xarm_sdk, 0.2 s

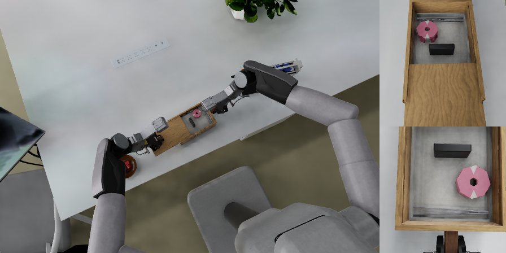R 521 -58 61, -4 42 -91, 99 10 1, 14. L 494 215 92, 5 -51 -86, -99 -10 0, 16. Camera 283 172 1120, 20 -9 -98, -41 -91 0
right.set_servo_cartesian([521.4, -57.8, 61.4, 179.7, -25.1, 95.9])
right.set_gripper_position(169)
left.set_servo_cartesian([494.3, 214.8, 92.1, 179.7, -31.1, -83.9])
left.set_gripper_position(194)

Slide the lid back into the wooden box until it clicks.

right.set_servo_cartesian([521.5, -58.0, 61.2, 179.6, -25.0, 96.0])
right.set_gripper_position(13)
left.set_servo_cartesian([496.2, 182.1, 91.9, 179.8, -31.2, -84.1])
left.set_gripper_position(0)
